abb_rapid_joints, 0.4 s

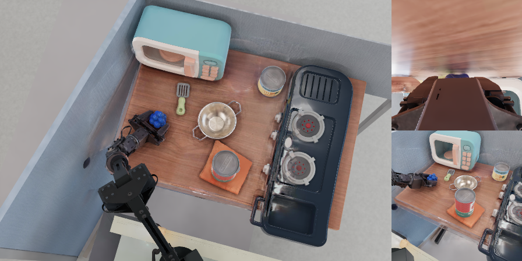R joints 48 34 28 -91 54 -32, 331 163 19, 79 -35 -50, 40 92 0, 48. Camera 7 -35 1281, 25 7 -96, 28 -96 0
MoveAbsJ [47.8,33.7,28.0,-90.5,53.8,-31.9], vmax, fine, tool0;
g_MoveTo 48.4;

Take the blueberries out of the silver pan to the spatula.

MoveAbsJ [47.9,34.2,27.8,-91.0,54.8,-31.2], vmax, fine, tool0;
g_MoveTo 56.0;
